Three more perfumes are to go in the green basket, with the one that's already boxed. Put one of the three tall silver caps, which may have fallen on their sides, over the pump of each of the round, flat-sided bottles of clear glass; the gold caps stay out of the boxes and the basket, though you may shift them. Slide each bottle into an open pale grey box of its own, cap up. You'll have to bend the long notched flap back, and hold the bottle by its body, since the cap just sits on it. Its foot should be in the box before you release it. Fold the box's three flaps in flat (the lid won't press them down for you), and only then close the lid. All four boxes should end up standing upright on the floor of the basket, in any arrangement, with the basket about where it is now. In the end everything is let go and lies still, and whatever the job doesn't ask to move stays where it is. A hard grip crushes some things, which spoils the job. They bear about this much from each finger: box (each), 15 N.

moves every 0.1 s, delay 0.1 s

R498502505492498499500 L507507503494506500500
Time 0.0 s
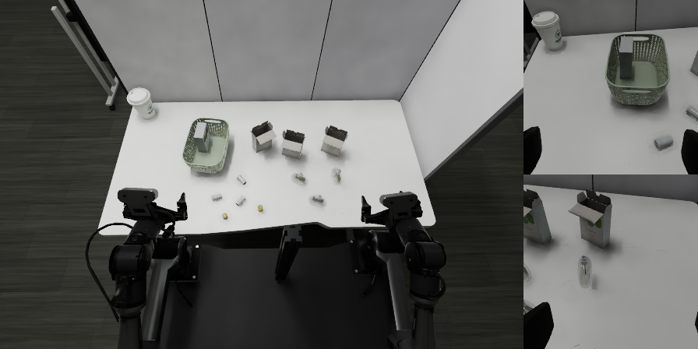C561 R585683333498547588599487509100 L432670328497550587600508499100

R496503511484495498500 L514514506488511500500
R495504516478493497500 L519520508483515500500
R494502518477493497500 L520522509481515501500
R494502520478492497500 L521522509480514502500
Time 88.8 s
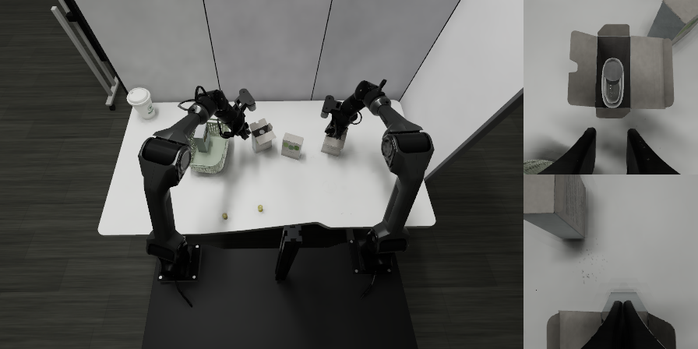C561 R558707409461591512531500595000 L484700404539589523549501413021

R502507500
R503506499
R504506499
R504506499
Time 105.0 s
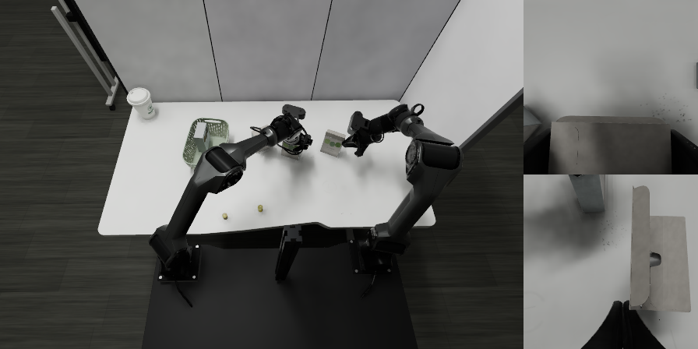C561 R572707396445581521534498594000 L527713404516589543594500465075

R494485517 L500486500501501499500
R495496516 L500471499502502498500
R495505513497498500500 L499463499502502497507
R496511510497498500500 L500451500504502495500
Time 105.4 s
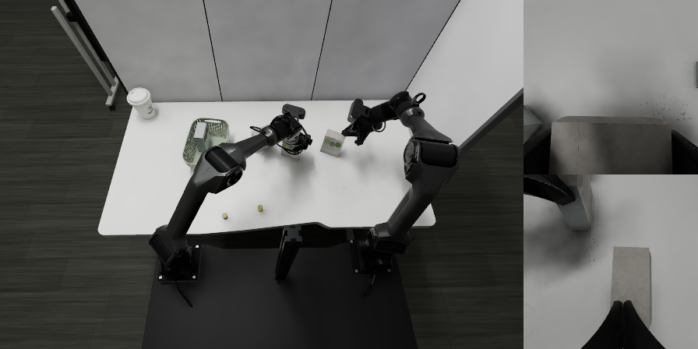C561 R571701403445580523534497594000 L527712403516589543593500464074

R497513509497498500500 L501443501506503493500
R497515509498498500500 L502439501507504492500
R497512507 L502450501506503493500
R496505504 L499451500506503494500
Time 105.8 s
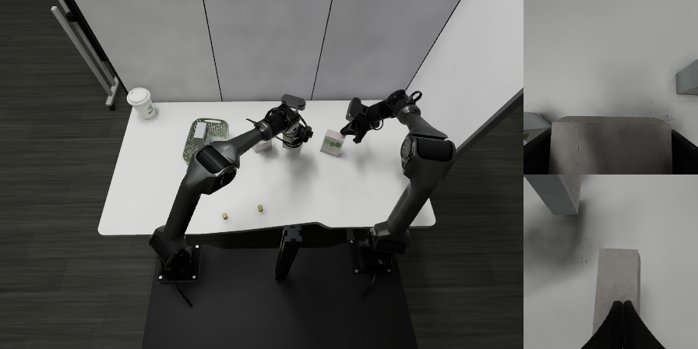C561 R571704406444580521533498594000 L527699404522586546592497461074

R496497503 L497448500507503493500
R496492502 L496443499507503493500
R496494501 L497452499506502494500
R484493497498503500500 L487458498505501495500
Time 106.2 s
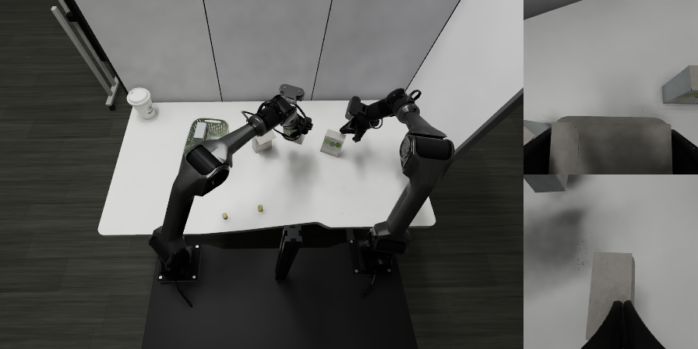C561 R571703407444580522533498594000 L526687404527583549591495458074

R472491494498507500500 L476461497504500497500
R463488493498510499500 L466460497504500497500
R473492496499508499500 L475467499504500497500
R473493497500509499500 L473476498502499498500
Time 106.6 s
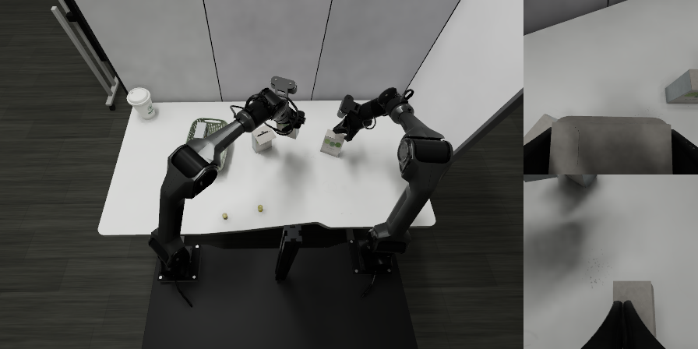C561 R562700405445580523539500592000 L518679403528581551591495458074

R470494496500511499500 L468484497501498499500
R463493495500513499500 L462487495500498500500
R470494496500510499500 L471485498
R470496496500510499514 L470484499502498499500
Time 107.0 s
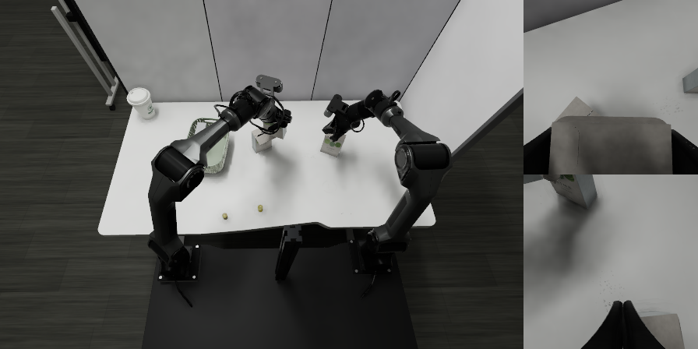C561 R552698403448581528549501587000 L507677402525583550592496461074

R468498496500511499507 L467485498502497499500
R462498496500513499500 L461486496501497500500
R469498497501510499500 L470486498502498499500
R470498497501511500509 L470486499502497499500
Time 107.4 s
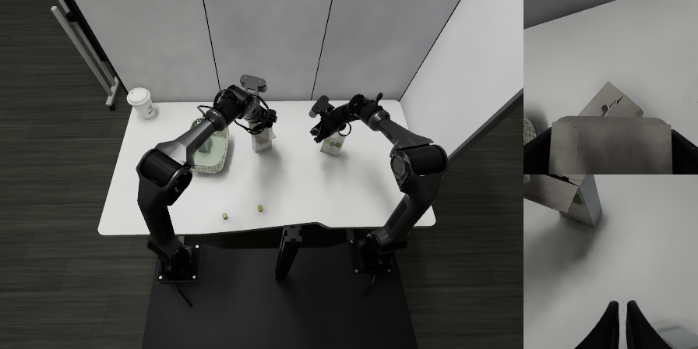C561 R541697401453582533559501581005 L495677401521584549593498464074

R467500497501512500509 L467487498502496499500
R462500497501514500506 L461488497502495499500
R469500497501510500500 L470487498502497499500
R470503498501510499512 L470488498502496499500
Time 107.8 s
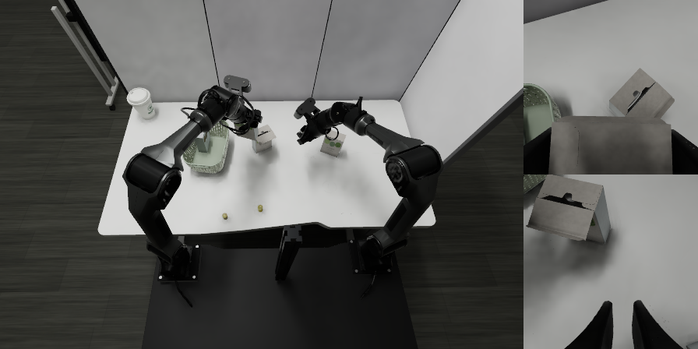C561 R530697398458582538569501573014 L483677399517585549595499469074

R467506498501511499511 L467490498502496499500
R461508499501513500506 L461492496502495499500
R468506500502510500500 L470491499502496499500
R468507501502510500512 L471494499502495499500
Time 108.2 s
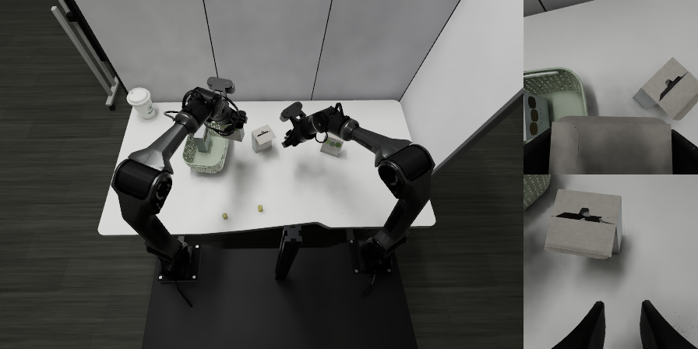C561 R520699396464583543577501564025 L471677398513586549597499474074

R464509500502511500512 L468497499501494500500
R461511500501512500506 L466500497500494500500
R467510499501509500500 L471498499500495500500
R482507500501506499500 L477498500501496500500
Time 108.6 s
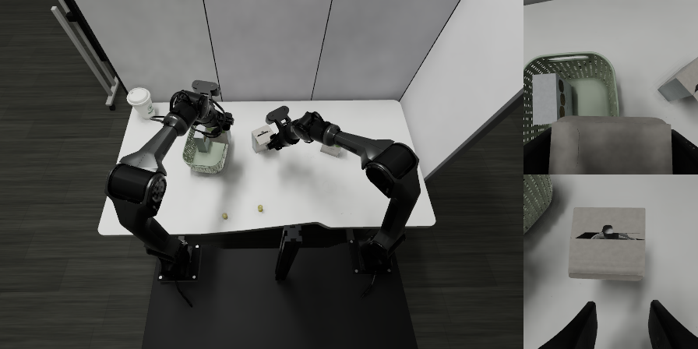C561 R510701395469582548584500554036 L459680397509588547598500481074

R492504501 L481498500501497499500
R498502503 L482498500501497499500
R498502502 L485497500501497499500
R498502502 L489495501
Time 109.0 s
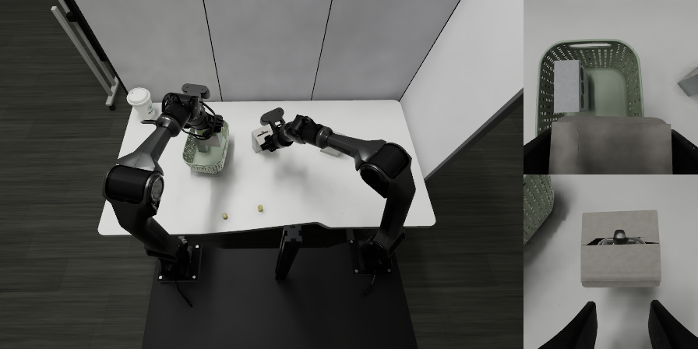C561 R507702395471582549586500550036 L452683396506589545599501485074

R498503502 L491494501502498499500
R498502501 L493494502
R499501500 L494494502502499499500
R499500500 L494494502
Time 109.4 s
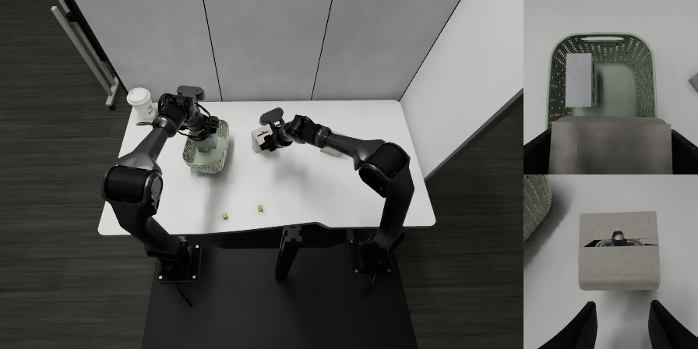C561 R507703395472582550586499550036 L448684395505590543599501487074

L494494501502499499500
L496494502
L499492502
L501491502
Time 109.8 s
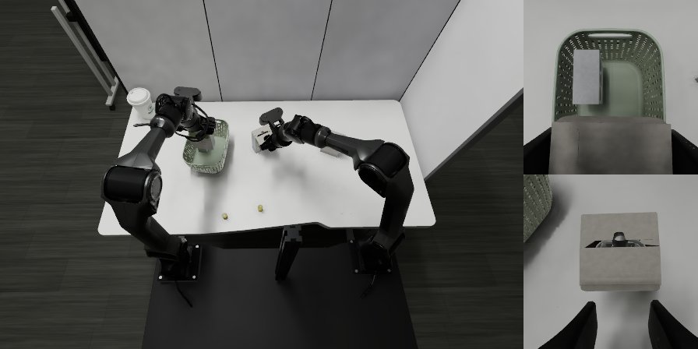C561 R507703395472582550586499550036 L446685395504590543599501489074

L502491502
L502491502
L502491502
L501492502
L501493502
L500495502
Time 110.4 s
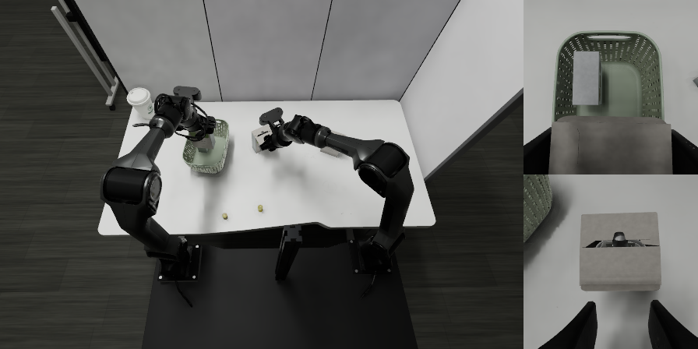C561 R507703395472582550586499551036 L446684395505590544599500489074

L500497502
L500498502
L500498502
hold
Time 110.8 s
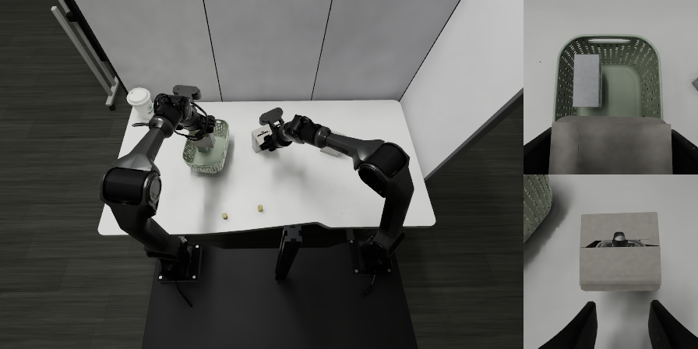C561 R507703395472582550586499551036 L446683396505589545599500488074

hold
hold
hold
R500516500 L500506500
R499530501 L500511500
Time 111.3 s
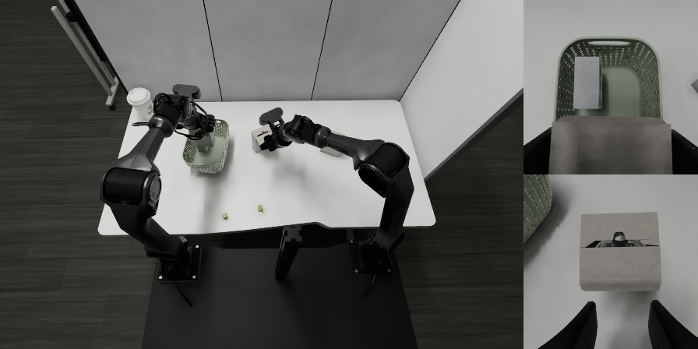C561 R507703395472582550586498551036 L446682396505589545599500488074

R499539501 L500514500499499500500
R497533503 L500525499
R496522505 L501533499
R493507510 L501543500
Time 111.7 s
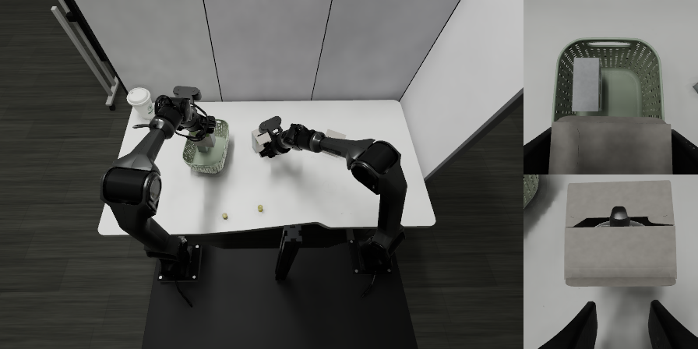C561 R507714395474583549586497551036 L446685396505588546599500489074

R491498514 L501548501
R491486515 L501548501
R495479512 L501547501
R499476509 L501541501
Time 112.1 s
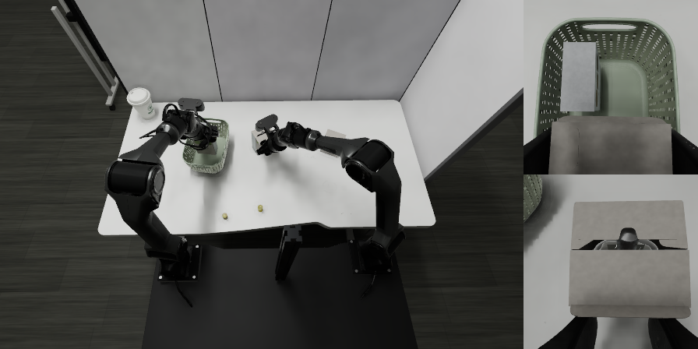C561 R503713399472582550586498552036 L446699397505589546599500489074

R500474508 L501536501
R497476513 L502529500
R494478518 L502525499
R490488524 L501518498
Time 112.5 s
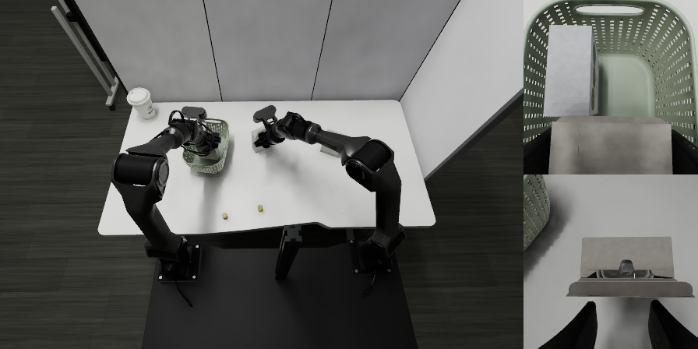C561 R501705402472582550586498552036 L446708398505589546599500490074

R488499528 L501513497
R489506526 L501509496
R491509523 L501508496
R496501514 L501508495498501501514
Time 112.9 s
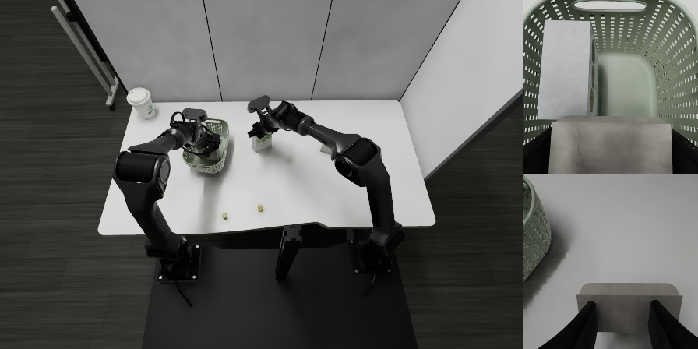C561 R496704411472582550586498552036 L446710399505589546599500490074

R500492507 L501508495498501501508
R516489501498507501500 L501492495
R530490498497512502500 L501477494497501500500
R533492497497513502500 L501473495
